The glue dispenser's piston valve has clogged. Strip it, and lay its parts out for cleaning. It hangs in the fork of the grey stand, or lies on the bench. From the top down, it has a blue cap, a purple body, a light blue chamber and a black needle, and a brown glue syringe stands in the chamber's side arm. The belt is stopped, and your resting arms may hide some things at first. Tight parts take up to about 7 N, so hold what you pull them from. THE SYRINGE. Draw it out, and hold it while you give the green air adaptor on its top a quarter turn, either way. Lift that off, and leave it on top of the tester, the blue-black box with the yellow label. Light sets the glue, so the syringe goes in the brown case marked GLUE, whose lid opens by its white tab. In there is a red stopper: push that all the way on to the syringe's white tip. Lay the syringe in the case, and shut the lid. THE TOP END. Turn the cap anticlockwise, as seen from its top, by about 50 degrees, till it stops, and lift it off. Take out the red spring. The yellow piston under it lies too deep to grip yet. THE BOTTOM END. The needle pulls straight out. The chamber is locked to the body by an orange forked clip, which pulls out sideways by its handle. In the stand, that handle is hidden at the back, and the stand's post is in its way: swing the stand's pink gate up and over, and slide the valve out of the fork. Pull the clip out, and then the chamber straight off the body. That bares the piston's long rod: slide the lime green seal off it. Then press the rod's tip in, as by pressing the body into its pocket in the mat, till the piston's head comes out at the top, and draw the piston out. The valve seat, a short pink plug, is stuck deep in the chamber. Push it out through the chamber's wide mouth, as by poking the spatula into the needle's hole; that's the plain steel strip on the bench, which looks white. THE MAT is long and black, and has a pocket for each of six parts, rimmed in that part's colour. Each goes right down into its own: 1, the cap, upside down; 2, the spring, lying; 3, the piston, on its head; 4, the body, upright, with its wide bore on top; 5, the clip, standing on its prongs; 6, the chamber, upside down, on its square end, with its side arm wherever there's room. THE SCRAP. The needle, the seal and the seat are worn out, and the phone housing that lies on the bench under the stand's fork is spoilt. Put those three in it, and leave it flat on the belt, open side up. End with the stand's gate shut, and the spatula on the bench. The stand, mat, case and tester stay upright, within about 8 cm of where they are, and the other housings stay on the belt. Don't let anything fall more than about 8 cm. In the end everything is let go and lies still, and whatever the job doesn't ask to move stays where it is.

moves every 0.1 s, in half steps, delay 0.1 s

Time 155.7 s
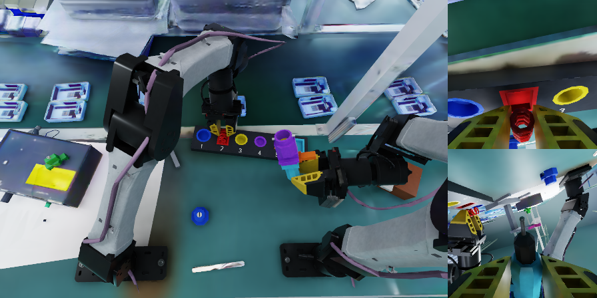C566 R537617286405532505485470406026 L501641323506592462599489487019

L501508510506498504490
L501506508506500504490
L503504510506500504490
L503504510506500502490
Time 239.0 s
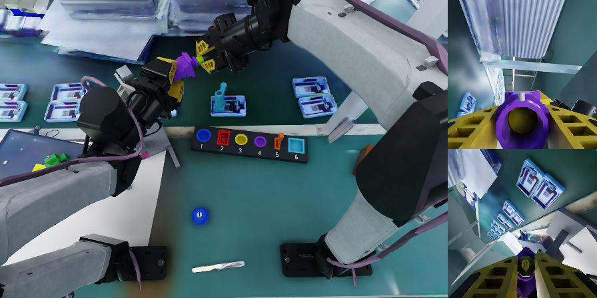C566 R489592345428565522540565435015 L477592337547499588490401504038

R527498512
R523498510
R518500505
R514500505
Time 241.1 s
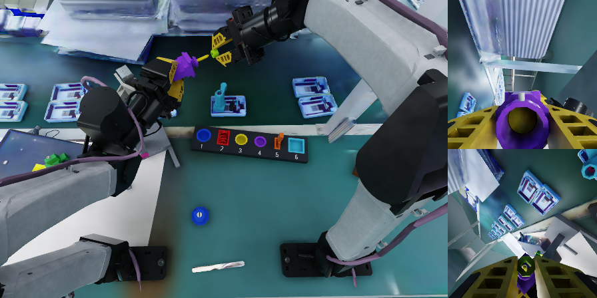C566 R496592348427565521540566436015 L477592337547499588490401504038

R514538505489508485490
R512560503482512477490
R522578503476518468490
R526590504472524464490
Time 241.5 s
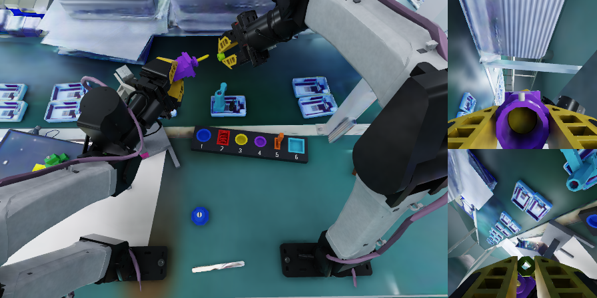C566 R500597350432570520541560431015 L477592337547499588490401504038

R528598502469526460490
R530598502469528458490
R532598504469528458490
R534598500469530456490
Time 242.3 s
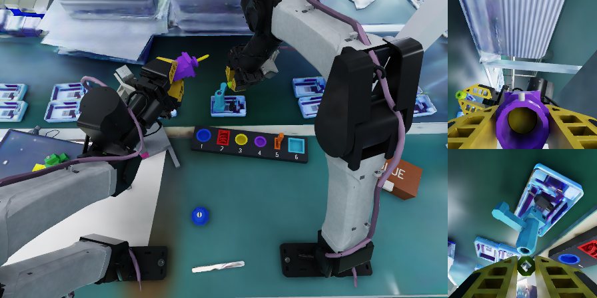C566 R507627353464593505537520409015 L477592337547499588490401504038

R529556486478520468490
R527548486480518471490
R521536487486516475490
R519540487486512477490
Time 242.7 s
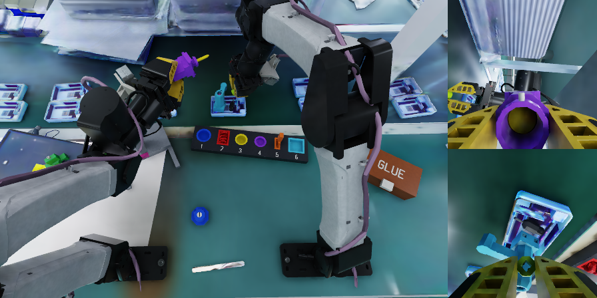C566 R509634354473596501533510406015 L477592337547499588490401504038

R517540483487510479490
R513540485489508483490
R511538485491506485490
R509534487493506487490
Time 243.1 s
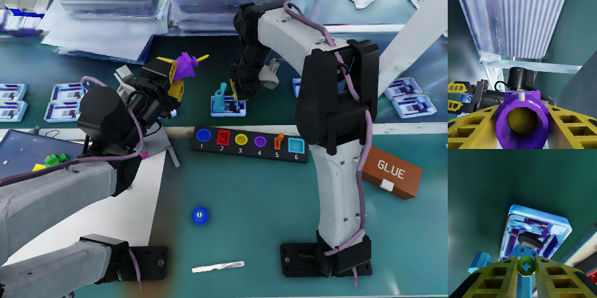C566 R510638354477597498530505405015 L477592337547499588490401504038

R509534487495504488490
R509538487495504488490
R509542485493504487490
R509542483493504487490
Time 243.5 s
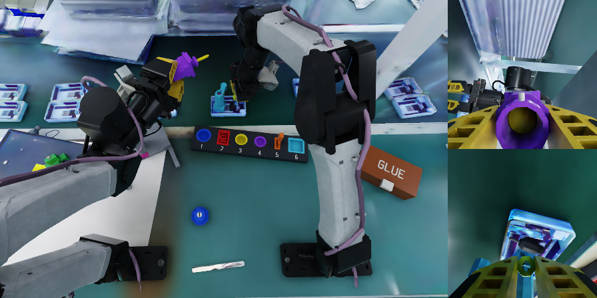C566 R510640354478597498530505405015 L477592337547499588490401504038

R509536483493504487490
R509530481493504487490
R509524483495504488490
R509524483495504488490
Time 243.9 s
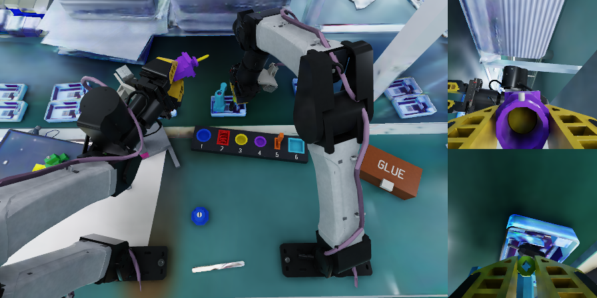C566 R510642354478597498530505405015 L477592337547499588490401504038

R509522483493504487490
R509520483493504489490
R507516484495504492490
R509514485494502494490
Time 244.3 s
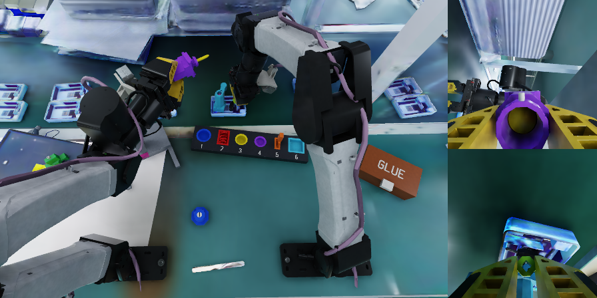C566 R510644353480598498529504404015 L477592337547499588490401504038

R507508490496502496490
hold
hold
hold
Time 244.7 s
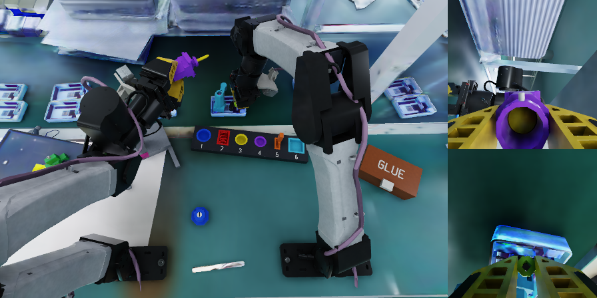C566 R512645352483598496528501404015 L477592337547499588490401504038

hold
R500498500500500500514
R500498500500500500510
R498498502500500500508
hold
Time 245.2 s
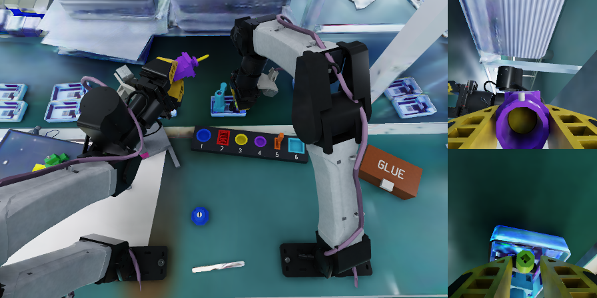C566 R512645352483598495528500404025 L477592337547499588490401504038

hold
R498498504
R498498504
R502468504 L508504497501508508490
R506438504502500500500 L514508495503514516490
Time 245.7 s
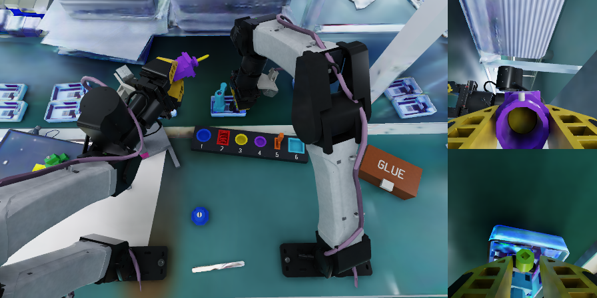C566 R512645351483598495528500404024 L477592337547499588490401504038

R508414505504502500500 L522512493507518522490
R516406497506502502500 L533516492508526531490
R525406490508504503500 L539520491510532537490
R540400477519504509500 L547524485511538541490
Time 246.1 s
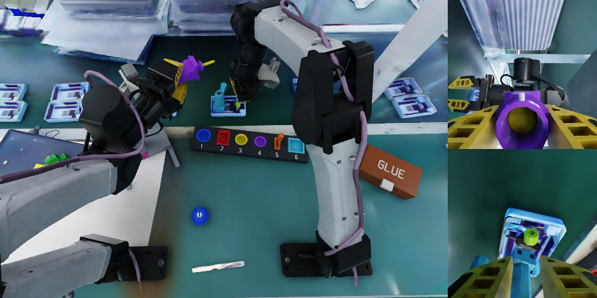C566 R511637353483598496528501404024 L480594337554502584501400502038

R548390471531502516500 L551524481511540543490
R551390461537500523500 L550528479511538541490
R540394471544498529500 L545528481509536539490
R522414475540494529500 L537528482508532533490
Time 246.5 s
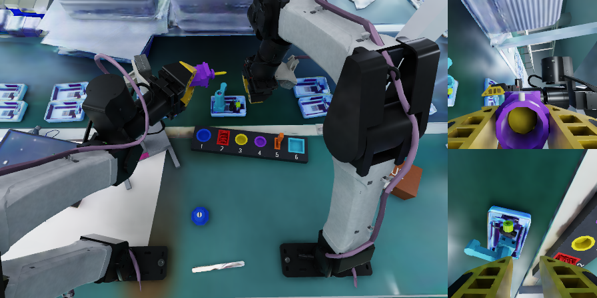C566 R520623343478597506524512404024 L486596335567510573521403493038

R514422471538492531509 L537526482506530530490
R512424469538490531509 L537526480506530530490
R517422461538492531505 L539524481506530528490
R519418457540492529500 L537526480506530530490
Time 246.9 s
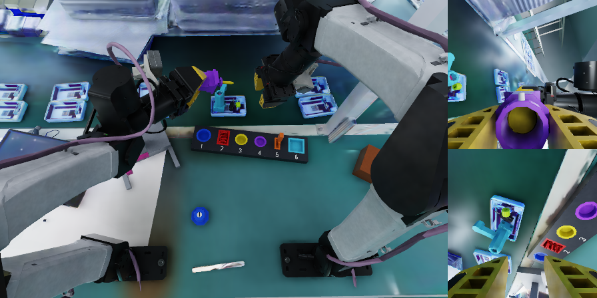C566 R524616336469594516523524406033 L490598334573516566532406487038

R519418453542492529500 L537528480506530530490
R519426453540492529500 L535528480504528528490
R521434449540492529500 L535528480504530530490
R524438447544492529500 L536530478504532532490
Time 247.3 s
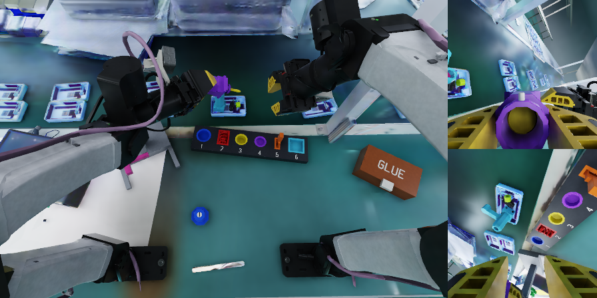C566 R529606327458586529519540410033 L495600333578524558543412479038

R519448455540492525500 L531528480504530528490
R523454453546492525500 L534532476504532532490
R529460454550492527500 L538536474504534534490
R522470467543492521500 L530530476502528528490
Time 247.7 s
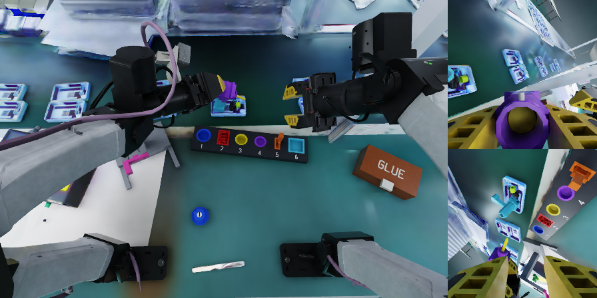C566 R535602317450576542511554417033 L500602332580534549552420469038

R528476474547492521500 L532530476504530528490
R535484482553492522500 L532534474504532532490
R553504484555498522500 L536534476504534534490
R559506490557498520500 L534534474504534536490
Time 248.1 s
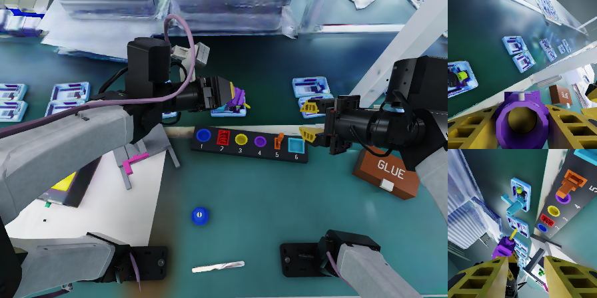C566 R543603311446563555500565424033 L505605331581543540558430458038

R546496503555492514500 L524534476504528532490
R522482507548488507500 L522538475504528536490
R499470508538484501500 L526542476503530538490
R487468507532484498500 L530542476505532542490
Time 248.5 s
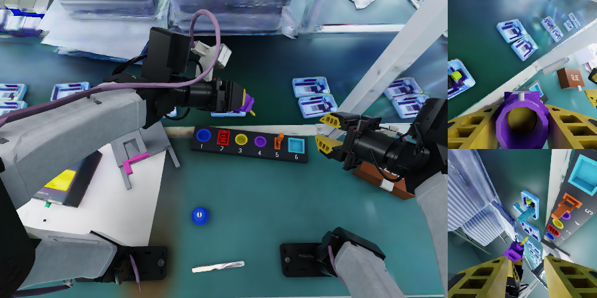C566 R552608310444551566490574434033 L511607329579554530561441446038

R490474505526488498500 L530542474505534544490
R492478503522490497500 L526544472505534546490
R494480502520492497500 L524544472505534546490
R494484502516492497500 L522546471505534548490
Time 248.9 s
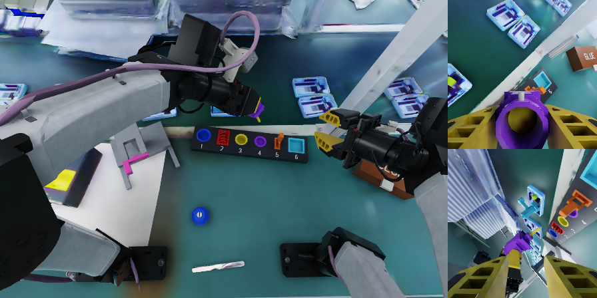C566 R551606311442547567492578438033 L518609328572566522560457433038

R496488500512494497500 L520548471505534548490
R498494500506498498500 L518546471505534548490
L516546471503534548490
L514546471503532548490
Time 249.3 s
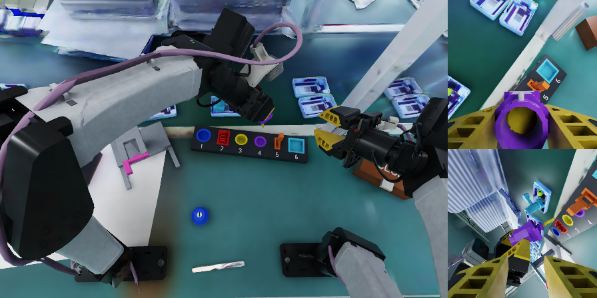C566 R550604311440543568495582444033 L524613326560579515554474420038

L510542473503530546490
L500538472499522538490
L494534476498518534490
L492532477498516532490
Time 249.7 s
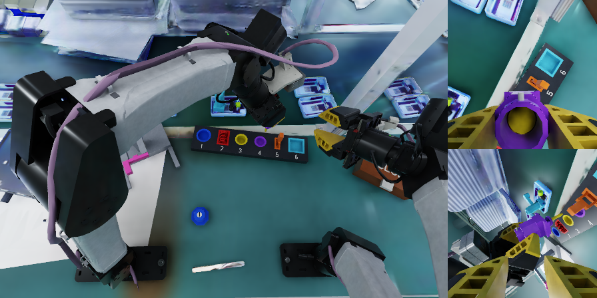C566 R550604311440543568495583444033 L530616324547588511545488411038

L491528481496512526490
L489532479495510522490
L487534481493506518490
L487536483493504514490
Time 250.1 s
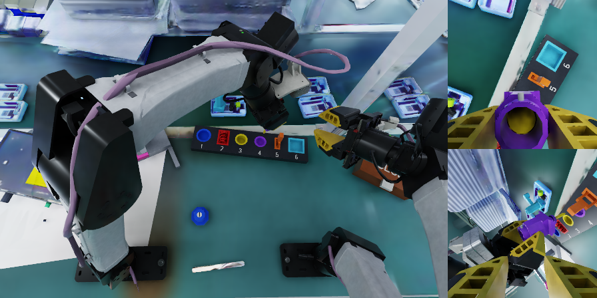C566 R550604311440543568495583444033 L530618323541591511541493409038

L491534485493504512490
L491528485493504510490
L491526485493502510490
L491524485491502509490
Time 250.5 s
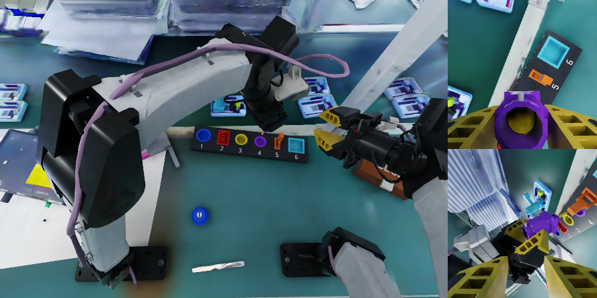C566 R550604311440543568495582444033 L530620323539592511540494408038

L491522485491502507490
L491522483491502507490
L491520483491500507490
L493518485491500507490
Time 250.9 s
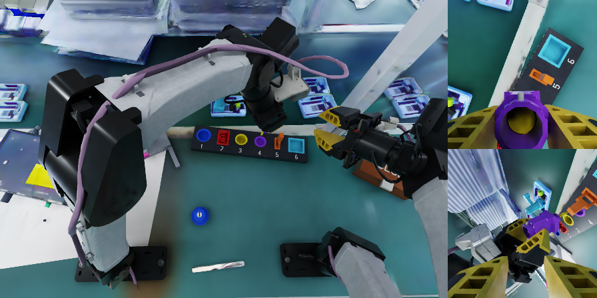C566 R550604311440543568495582444033 L530620323538592511539494408038

L493516487494500506490
L495510492496500504490
L496502496
hold
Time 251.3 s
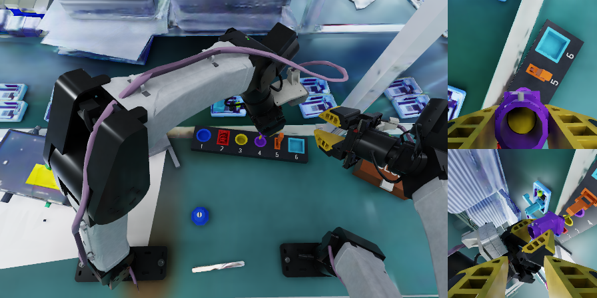C566 R551604311440543568495582443033 L529622322535593508539493408038

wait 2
L500516498
L500530496500500502490
L498536498
L500534502
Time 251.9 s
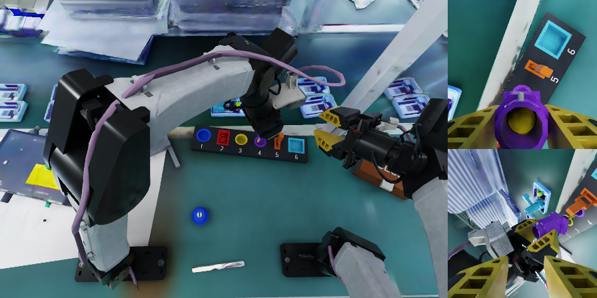C566 R551604311440543568495582443033 L528625320534594506539492408038

L500530506
L496528506
L496522506
L498520504
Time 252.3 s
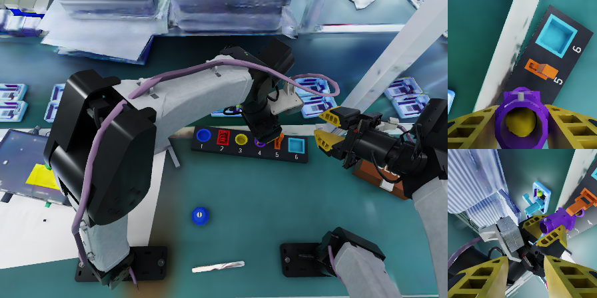C566 R551604311440543568495582443033 L528629320534594507539492408038

L500514506
L500512506
L500516506
L500520506
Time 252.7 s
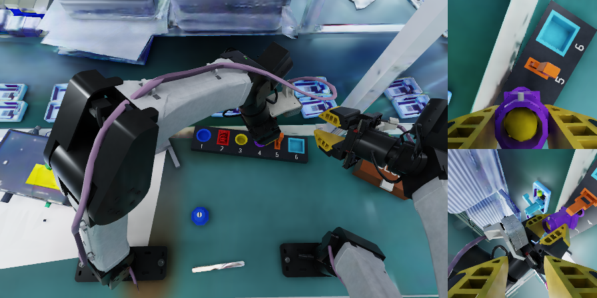C566 R551604311440543568495582443033 L528631320534594507539492408038

L504520506
L507520509
L511520509
L511522511
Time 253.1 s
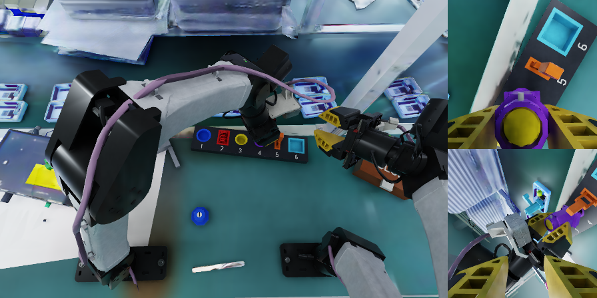C566 R551604311440543568495582443033 L528633320534594507539492408038

L509516511
L507516511
L503512508
L501510508
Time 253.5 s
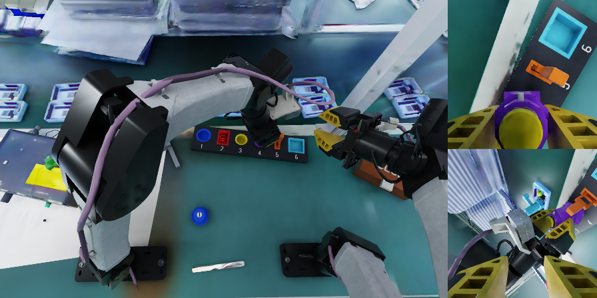C566 R551604311440543568495582443033 L529634320535594507539492408038

L497508508506498494490
L493508508513498489490
L490506503517498481490
L490506499519498479490
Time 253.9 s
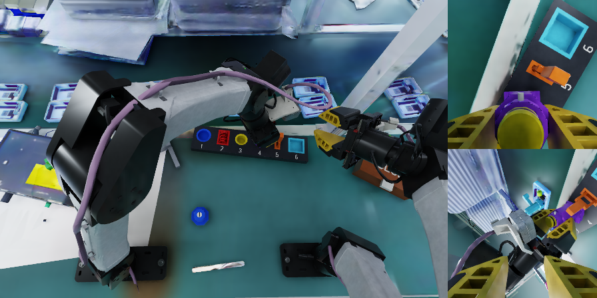C566 R551604311440543568495582443033 L529635320537592510538494408038

L490506499520500477490
L490504499520500475490
L492504501513500483490
L494504504507500490490
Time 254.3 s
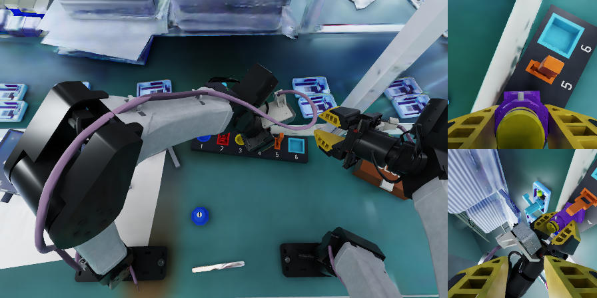C566 R551604311440543568495582443033 L528635319548586520538500408038

L496506504
L496506504
L496506504
L496506504
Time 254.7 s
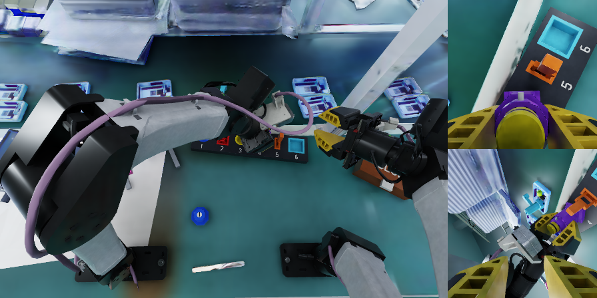C566 R551604311440543568495582443033 L528635319549584521538501408038

L496506504
L494506502
L496506502
L496506502
